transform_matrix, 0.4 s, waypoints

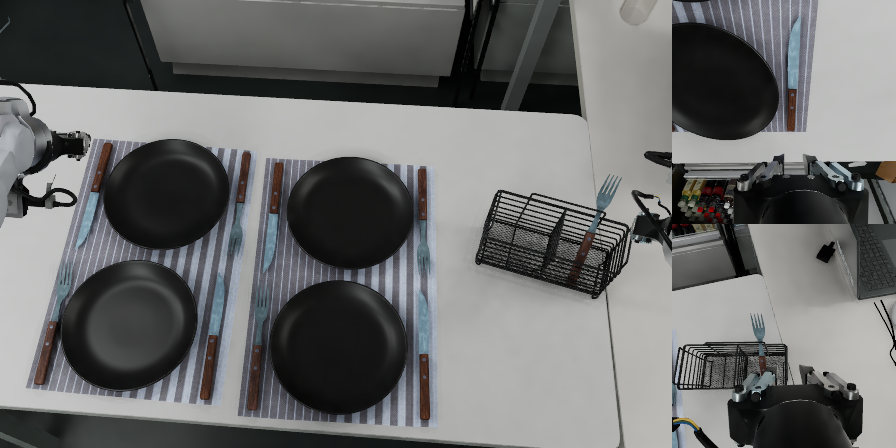R 593 -348 225, 43 -9 -90, -22 -98 0, 29. L 733 498 119, 60 0 -80, -1 100 -1, 25. Camera 147 31 1102, 43 4 -90, 9 -100 0
right matrix: 0.878 -0.218 0.426 0.593 -0.197 -0.976 -0.094 -0.348 0.436 -0.001 -0.900 0.225; gripper: 0.029
left matrix: -0.798 -0.014 0.603 0.733 -0.014 1.000 0.004 0.498 -0.603 -0.005 -0.798 0.119; gripper: 0.025

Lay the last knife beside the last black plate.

done
